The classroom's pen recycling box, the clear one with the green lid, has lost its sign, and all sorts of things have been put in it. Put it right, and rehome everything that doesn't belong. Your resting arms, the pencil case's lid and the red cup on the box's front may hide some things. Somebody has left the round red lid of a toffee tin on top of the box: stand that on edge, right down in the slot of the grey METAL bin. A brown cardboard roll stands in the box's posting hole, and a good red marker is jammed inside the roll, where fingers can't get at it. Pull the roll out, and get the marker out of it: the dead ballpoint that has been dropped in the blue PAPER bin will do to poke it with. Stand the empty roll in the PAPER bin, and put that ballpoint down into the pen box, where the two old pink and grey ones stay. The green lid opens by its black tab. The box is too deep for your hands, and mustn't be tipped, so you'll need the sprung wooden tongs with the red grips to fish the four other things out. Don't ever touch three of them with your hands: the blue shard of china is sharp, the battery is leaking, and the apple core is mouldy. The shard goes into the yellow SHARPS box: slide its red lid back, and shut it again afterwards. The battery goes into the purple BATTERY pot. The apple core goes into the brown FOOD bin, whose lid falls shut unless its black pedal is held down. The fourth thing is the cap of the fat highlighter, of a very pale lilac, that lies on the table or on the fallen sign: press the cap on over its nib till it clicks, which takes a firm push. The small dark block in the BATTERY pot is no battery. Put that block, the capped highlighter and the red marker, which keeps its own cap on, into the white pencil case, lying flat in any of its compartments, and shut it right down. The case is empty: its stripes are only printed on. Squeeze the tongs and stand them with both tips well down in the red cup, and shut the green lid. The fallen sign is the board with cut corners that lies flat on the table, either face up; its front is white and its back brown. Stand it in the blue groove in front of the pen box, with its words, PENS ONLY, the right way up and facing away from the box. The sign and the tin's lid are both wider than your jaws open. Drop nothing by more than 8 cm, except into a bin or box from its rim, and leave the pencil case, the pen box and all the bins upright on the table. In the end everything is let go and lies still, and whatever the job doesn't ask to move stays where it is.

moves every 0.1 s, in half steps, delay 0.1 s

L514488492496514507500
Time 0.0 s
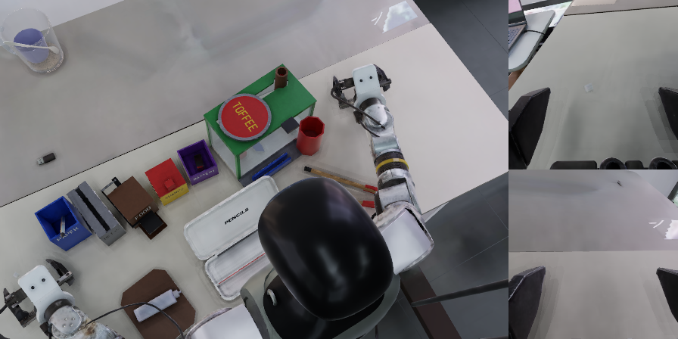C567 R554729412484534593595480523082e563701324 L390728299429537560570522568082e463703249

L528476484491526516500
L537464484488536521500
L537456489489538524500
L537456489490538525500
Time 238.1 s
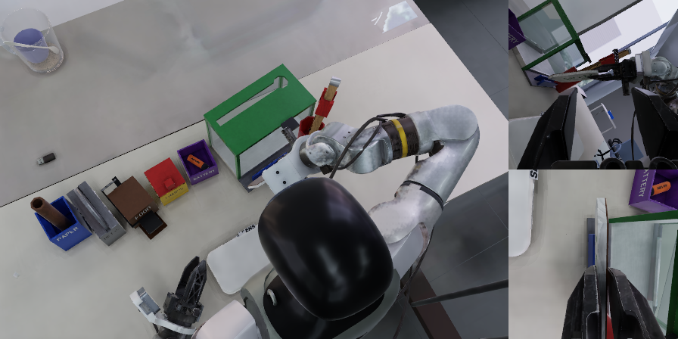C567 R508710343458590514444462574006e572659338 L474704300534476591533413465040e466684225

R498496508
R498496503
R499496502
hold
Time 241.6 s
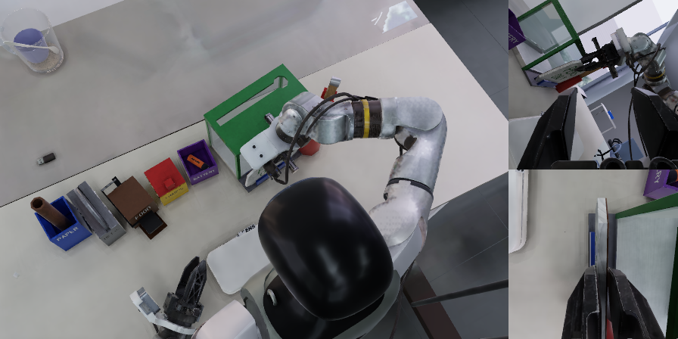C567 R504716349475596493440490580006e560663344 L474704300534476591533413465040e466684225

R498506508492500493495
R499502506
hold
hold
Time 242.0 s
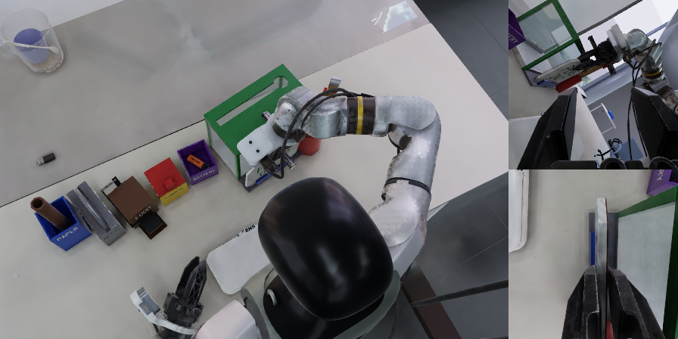C567 R504716350477597489440495580006e559663344 L474704300534476591533413465040e466684225

hold
hold
R502502501501500498514
R502502501503500499509
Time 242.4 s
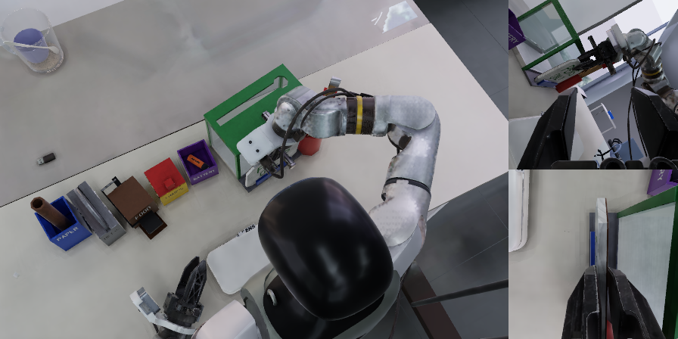C567 R504716350478597489440495580007e559663344 L474704300534476591533413465040e466684225

R500500500501500498505
hold
hold
hold
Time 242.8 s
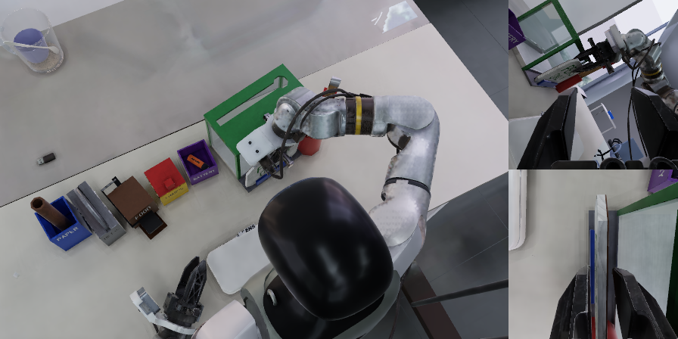C567 R504717350478597490440495580015e558663344 L474704300534476591533413465040e466684225

hold
hold
R505478503
R511460504
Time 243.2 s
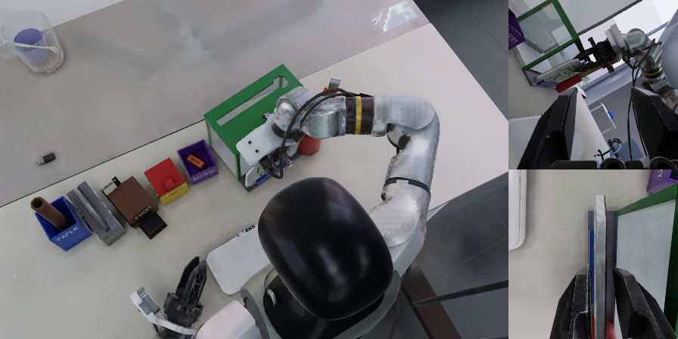C567 R504716351478597490440495580015e559662344 L474704300534476591533413465040e466684225

R515444506
R512442503
R515430502
R518422501
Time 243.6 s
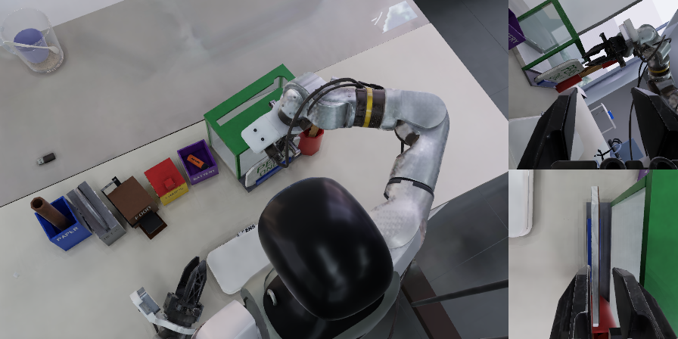C567 R507705353479597492440494580015e561657343 L474704300534476591533413465040e466684225

R512446500
R504478498
R501496498
hold
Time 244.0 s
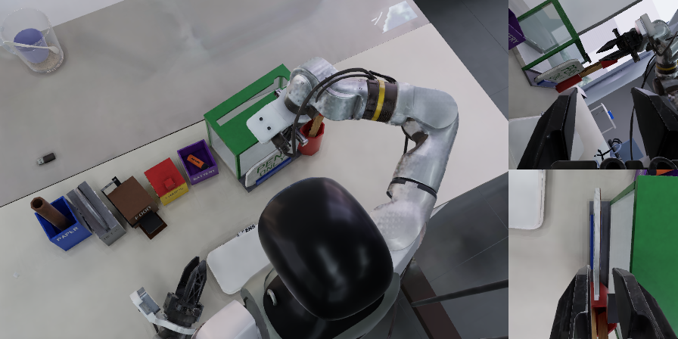C567 R509699353479597491439494579015e562654342 L474704300534476591533413465040e466684225

hold
hold
hold
hold
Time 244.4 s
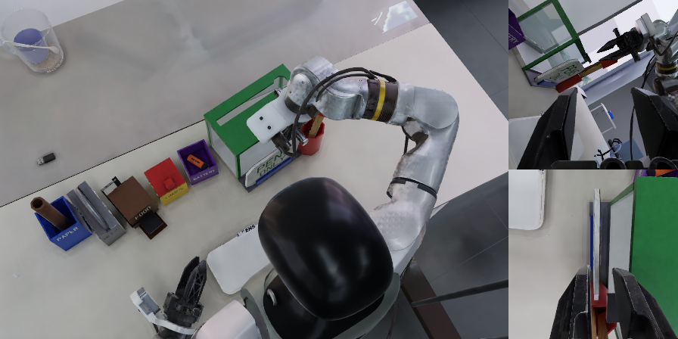C567 R509698353479597491439494579015e563654342 L474704300534476591533413465040e466684225

hold
hold
hold
hold
